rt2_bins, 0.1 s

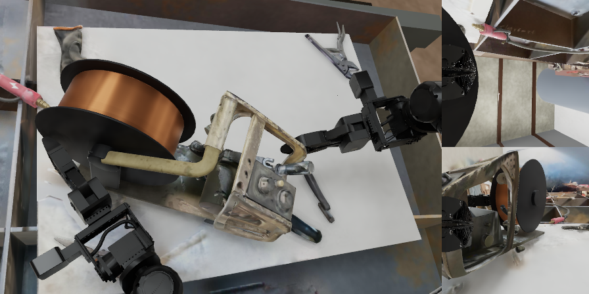R 445 -150 178, -12 93 -34, 4 -34 -94, 0. L 461 309 152, 82 57 -6, 4 4 100, 0. Camera 166 195 850, 37 -27 -89, -9 -96 26

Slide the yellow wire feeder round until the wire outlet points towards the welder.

0 126 128 128 127 128 129 255 129 127 128 128 128 127 255
